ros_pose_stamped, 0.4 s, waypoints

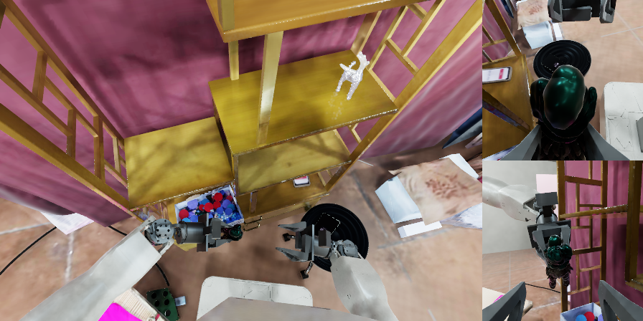R 297 -36 367, 6 96 29, 100 -5 -3, 63. L 295 120 352, 16 -84 -52, -99 -12 -11, 35. Base. Head 6 62. Camera 155 65 1099, 47 5 -88, 10 -99 0
right_pose: {position: {x: 0.2966, y: -0.0364, z: 0.3669}, orientation: {x: -0.443, y: -0.400, z: -0.576, w: 0.559}}
right_gripper: {position: 0.0628}
left_pose: {position: {x: 0.2950, y: 0.1200, z: 0.3521}, orientation: {x: 0.637, y: -0.597, z: 0.396, w: 0.285}}
left_gripper: {position: 0.0354}
base: {forward: 0.0000, left: 0.0000, turn_left: 0.000}
head: {pan: 0.103, tilt: 1.081}

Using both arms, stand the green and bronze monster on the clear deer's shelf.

right_pose: {position: {x: 0.2970, y: -0.0168, z: 0.3954}, orientation: {x: -0.408, y: -0.411, z: -0.562, w: 0.591}}
right_gripper: {position: 0.0639}
left_pose: {position: {x: 0.2920, y: 0.0892, z: 0.3889}, orientation: {x: 0.606, y: -0.555, z: 0.436, w: 0.366}}
left_gripper: {position: 0.0301}
base: {forward: -0.0001, left: 0.0000, turn_left: 0.000}
head: {pan: 0.103, tilt: 1.082}
